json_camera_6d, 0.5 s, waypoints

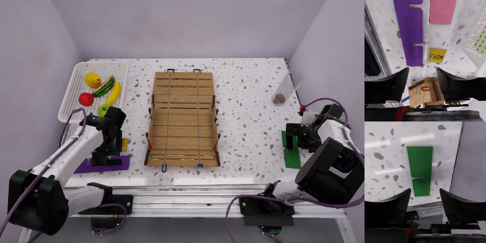R 480 110 857, 11 24 96, 99 6 -13, 86. L -260 122 830, -30 41 86, -10 -91 39, 82. Camera 850, 0 -50 -87
{"right": {"position": [0.480, 0.110, 0.857], "rotation": [0.086, -0.970, 0.228, 0.990, 0.057, -0.129], "gripper": 0.086}, "left": {"position": [-0.260, 0.122, 0.830], "rotation": [-0.949, -0.029, -0.313, -0.102, -0.913, 0.394], "gripper": 0.082}}

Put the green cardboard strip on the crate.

{"right": {"position": [0.464, 0.110, 0.860], "rotation": [0.105, -0.972, 0.209, 0.994, 0.096, -0.055], "gripper": 0.087}, "left": {"position": [-0.278, 0.148, 0.835], "rotation": [-0.924, -0.117, -0.363, -0.082, -0.868, 0.489], "gripper": 0.083}}
